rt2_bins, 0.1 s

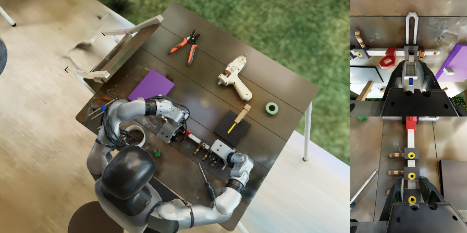R 317 -132 17, -2 64 -76, 100 4 0, 30. L 311 53 59, 11 3 -99, -4 100 3, 26. Camera 51 -151 1237, 23 19 -96, 61 -79 -1

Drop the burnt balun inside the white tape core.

0 128 128 128 128 128 128 254 128 128 124 126 129 128 174
